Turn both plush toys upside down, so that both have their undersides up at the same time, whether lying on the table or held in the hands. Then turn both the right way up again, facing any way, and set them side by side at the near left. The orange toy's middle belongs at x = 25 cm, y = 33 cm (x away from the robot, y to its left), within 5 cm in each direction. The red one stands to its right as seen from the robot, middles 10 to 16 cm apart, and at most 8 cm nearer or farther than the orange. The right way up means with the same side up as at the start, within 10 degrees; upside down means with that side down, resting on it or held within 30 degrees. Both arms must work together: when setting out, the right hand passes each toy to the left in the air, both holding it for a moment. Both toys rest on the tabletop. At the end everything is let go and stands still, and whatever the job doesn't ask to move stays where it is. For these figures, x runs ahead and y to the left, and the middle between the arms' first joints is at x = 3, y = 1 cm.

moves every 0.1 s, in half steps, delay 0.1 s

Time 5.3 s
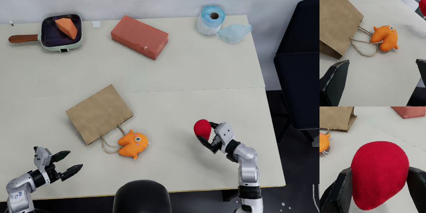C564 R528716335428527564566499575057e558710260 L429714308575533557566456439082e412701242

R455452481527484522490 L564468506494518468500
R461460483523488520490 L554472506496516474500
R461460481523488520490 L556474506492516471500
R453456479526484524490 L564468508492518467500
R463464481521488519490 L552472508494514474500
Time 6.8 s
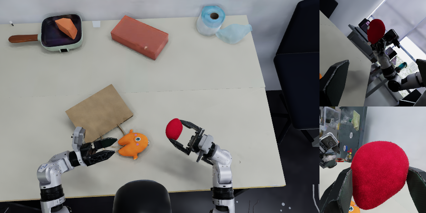C564 R502691325416463538547482586057e542721262 L464696314595482527504426433082e423710261

R453468479523484520490 L558470506494518474500
R457470481521486517490 L554470504496518474500
R463476481517488513490 L546476503496516478500
R467480482515488511490 L540478503497514482500
R467480484515488513490 L540476501497514482500
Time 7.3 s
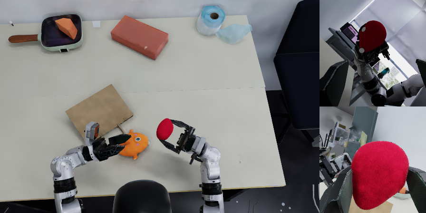C564 R495684322419448525543475586057e536722265 L473691315592467519486424437082e429713267

R471484486511490511490 L534480500499512486500
R475488486510492507490 L530482498499510488500
R479490487508492505490 L526484498501510490500
R479490489508492507490 L524484498501510490500
R479490489506492506490 L524484498501510490500
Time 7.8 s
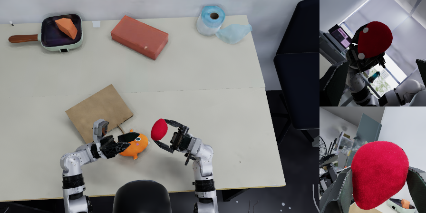C564 R492681321421441519542471586057e532722268 L477689316590460516477424439082e433714269

R479490489508492507490 L524482498501510490500
R479490489508492505490 L526482498501510490500
R483492491506492504490 L520486497502508494500
R487496491502494502490 L514490495502506496500
R489498491 L512490495502506498500
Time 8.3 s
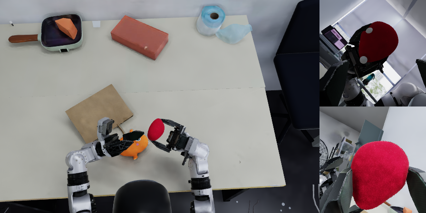C564 R490680320423438515541469586057e529722269 L480688317588455514472425441082e436714271

R489498491 L510490495502506498500
R491498491 L510490495502506498500
R491500491 L511490493504506498500
R492500493 L508494495
R496500498 L506496496
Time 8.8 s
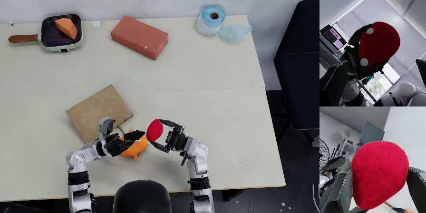C564 R489680319423438513540469586057e529722269 L481687316588455512470425441082e436714271

R498500498 L504496498
hold
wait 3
L514492503502500502500
L528484508504500502500
L534482508504498502500
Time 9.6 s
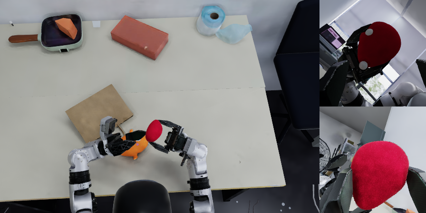C564 R489680319423438513539469586057e529722269 L484685317589455510470427439082e437714272

L532484508
L526486506502498502500
L520486505
L514492505
L512494503
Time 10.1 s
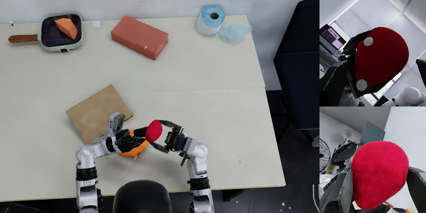C564 R489680319423438513539469586057e529722269 L490682318589456510471427438082e441713275

L512494503
L514492503
L514490503
L510494503
L504496500500500500460
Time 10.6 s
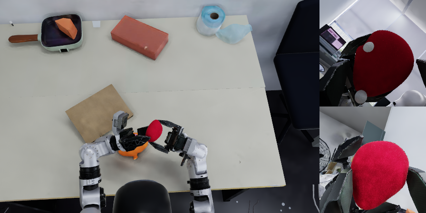C564 R489680319423438513539469586056e529722269 L492681318589456510471427438082e443713276

R500500500500500500460 L500498500500500500460
R500500500500500500460 L500498500500500500460
R500500500500500500460 L500500500500500500460
L500500500500500500460
L500500500500500500460
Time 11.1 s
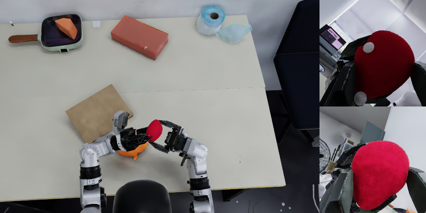C564 R489680319423438513540469587056e529722269 L492681318589456510471427438058e443713276

hold
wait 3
R500500500500500500527
R500500500500500500527
R500500500500500500522
R500500500500500500505
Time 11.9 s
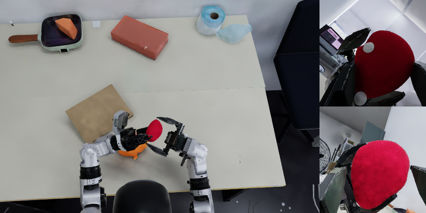C564 R488680319423438513539469587080e529722269 L492681318589456510471427438058e443713276

hold
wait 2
R514512499
R528524496
R542540497498500494500 L494510496503500508490
R548544497497500490500 L488518493507500515490
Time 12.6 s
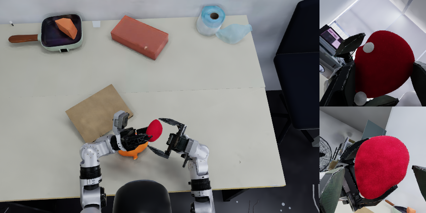C564 R492684318421440513538468587080e531722268 L492681318589456510471427437058e442713276

R530544502491498479500 L483536487512500527490
R514538507490496471500 L477548484514500535490
R495534510486496465500 L473558480515500541490
R485536511485496459500 L469560478517500541490
R477534510485494459500 L469560478519500541490
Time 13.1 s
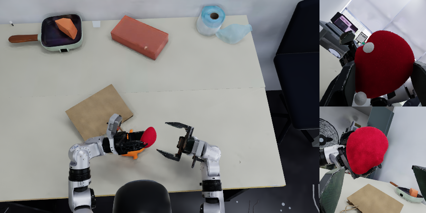C564 R494693319410459514529468590080e538721267 L487690314598479505489430430058e434710274

R479534511485494457500 L469558480521500542490
R479534513485494457500 L467558480521500544490
R481536515485496457500 L465558482521498544490
R479538517485496459500 L465558482521498544490
R481540517485496459500 L465556482521498542490
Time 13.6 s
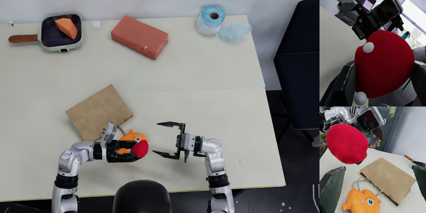C564 R489701321401493511513471595080e543716272 L480702309599510504509441420058e424707268

R481544519485496457500 L463556481521498542490
R483548521485496457500 L463556483521498542490
R482556525485496457500 L461556485523498544490
R482562527485496457500 L461556485523498544490
R482568531487496457500 L459554485523498544490
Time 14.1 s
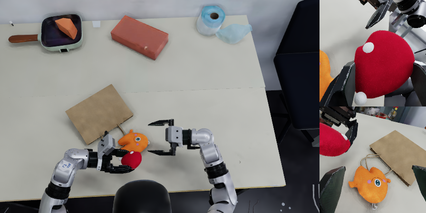C564 R483712324403526504498479598080e543710279 L473714303592539506524459412058e418704261

R484572535487496459500 L459554487523496544490
R486564531490498467500 L459554489523496544490
R488552527492498473500 L457554489525496546490
R497530518497500486500 L459556491523498544490
R501508514 L462554493521498538490
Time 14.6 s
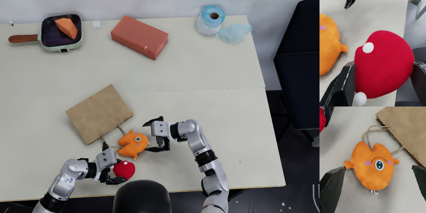C564 R479726329413549497490488599080e538706286 L466727298576564513533481407058e414701254

R503496508 L472538502516498527490
R502490506 L478532504513496521490
R502490506 L481532507511496517490
R502490506 L482534503509496515490
R501490508 L482528505507496513490
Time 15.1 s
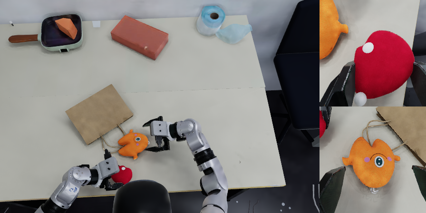C564 R480726329413549497490487599080e537705287 L463734297566573519534493406058e413701250

R502492506e506490504 L484520505505496510490
R502494504e506490504 L486518505505496510490
R498498498 L486520503505496508490
L488522503505498508490
L488522505503498508490
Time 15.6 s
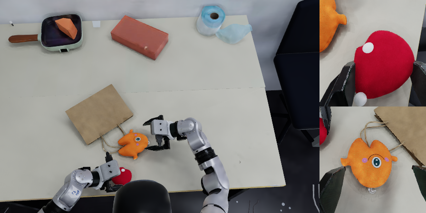C564 R480725330413549498491487599080e538705287 L462738297563575520534497406058e413701249

L485516507503496508490
L485510507504496506490
L487504507504496504490
L488504505
L488504505502496504490
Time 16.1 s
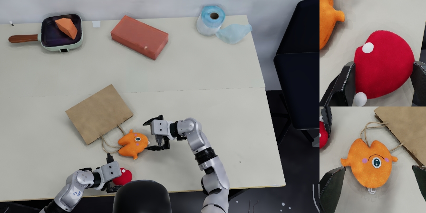C564 R480725330413548498491487599081e538704287 L462739297562576521534498406058e413702248

L488504505502496504490
L487502507
L492502503
L496502502
hold
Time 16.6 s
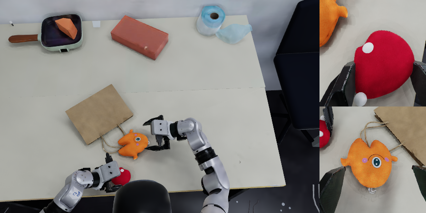C564 R480725330413549498491487599081e538704287 L461740298560576522536499407058e413702248

hold
hold
R490518499496494494500 L500500500500500500526
R478538498495490490500 L500500500500500500526
R472562498495488484500 L500500500500500500521
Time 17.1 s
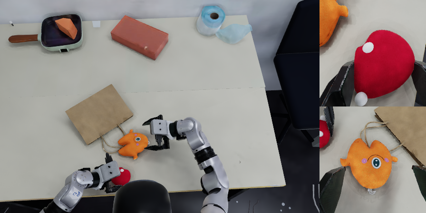C564 R478727330413549496488488599081e535704288 L461740298560576523536499407078e413701248

R470576494497490482500
R472568494497494482500 L490486497
R480558495499498484500 L482472493
R488534497501498490500 L477456488
R496520498500498494500 L481450487
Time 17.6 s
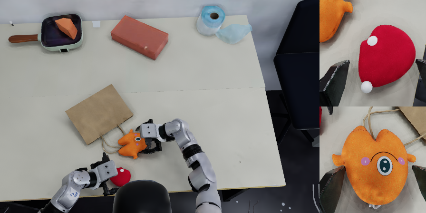C564 R473739329419558491483492598081e528703290 L457737297559577524537501407081e412699247

R500508498 L483454489
R498504496 L486460493
R496504496 L490468493
R496504496 L492474493
R498504496 L494478494
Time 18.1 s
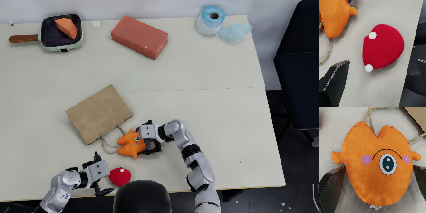C564 R473740329420559491483492598081e527703291 L453729296559577524537501407081e410694244

L494480496
L494482496
L494482494
L494484494
R500500500500500500460 L498490494
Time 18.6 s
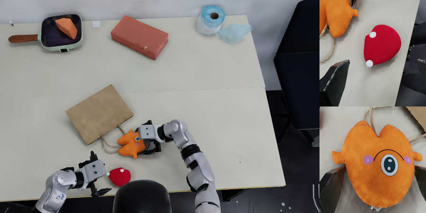C564 R473740329420559491482491598081e527703291 L452726295559577524537501407081e409693243

R500500500500500500460 L500494496
R500500500500500500460 L502498496
R500500500500500500460
R500500500500500500460
R500500500500500500460
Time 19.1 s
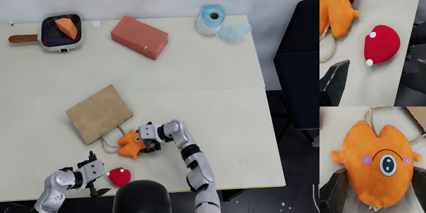C564 R473740329420559491482491598068e527703291 L452725295560577524537501407081e409692243

hold
hold
hold
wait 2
R506486502508500501490
R512470507516500499490
